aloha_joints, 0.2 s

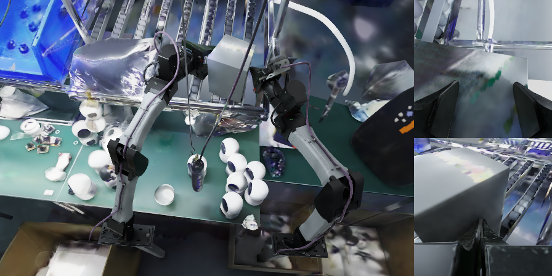R joints 23 99 91 22 -8 -1, 505 -108 427, 83 50 24, 50 -86 6, 0. L joints -22 128 141 -17 14 -88, 564 40 425, 82 -58 -6, 4 -5 100, 72. Camera -134 26 983, 53 2 -85, 5 -100 1
[-0.377, 2.231, 2.466, -0.302, 0.236, -1.538, 0.82, 0.393, 1.736, 1.595, 0.386, -0.144, -0.026, 0.00]

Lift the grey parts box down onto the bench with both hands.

[-0.410, 2.199, 2.484, -0.320, 0.289, -1.532, 0.81, 0.433, 1.674, 1.654, 0.294, -0.212, -0.025, 0.00]
